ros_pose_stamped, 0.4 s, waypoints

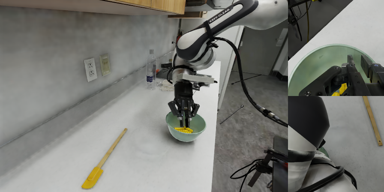R 515 98 102, -43 57 -70, 64 74 21, 19. Camera 362 540 456, 56 -68 -47, -77 -64 1
pose: {position: {x: 0.5155, y: 0.0982, z: 0.1020}, orientation: {x: -0.282, y: -0.878, z: -0.223, w: 0.317}}
gripper: {position: 0.0188}

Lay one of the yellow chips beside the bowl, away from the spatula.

pose: {position: {x: 0.5119, y: 0.0838, z: 0.0662}, orientation: {x: -0.285, y: -0.878, z: -0.229, w: 0.309}}
gripper: {position: 0.0189}
